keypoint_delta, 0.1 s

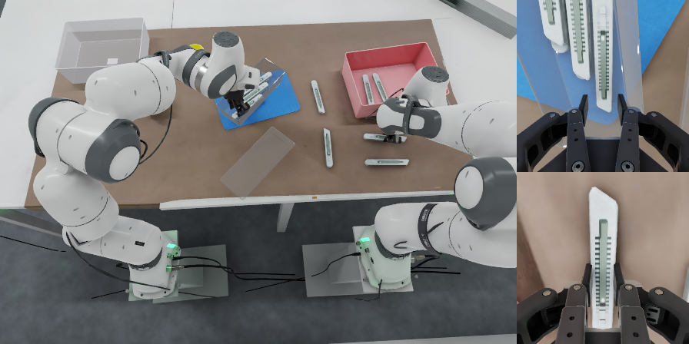R 449 1008 533, 1 100 -1, -9 -1 -100, 22. L -98 976 632, -1 100 0, 65 0 -76, 41. Camera 1026, -2 93 37, 100 2 0

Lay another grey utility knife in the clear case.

R498457499499500477503500522 L499467500503500496497500503
